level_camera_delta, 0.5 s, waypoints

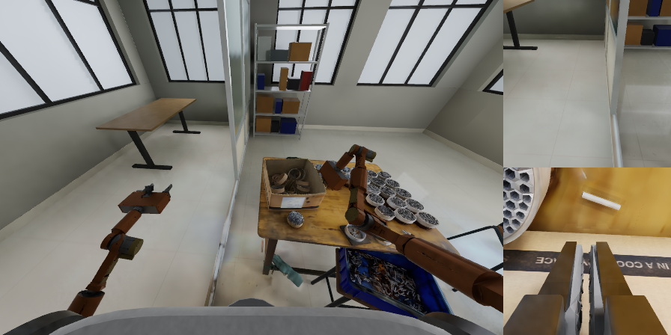R 423 635 578, -27 96 -1, 7 0 -100, 2. L -444 514 474, 2 16 99, 100 1 -2, 84. Base. Camera 719, 0 64 77, 100 0 0

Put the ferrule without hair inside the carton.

R488531499500504501499 L500500500500500500500
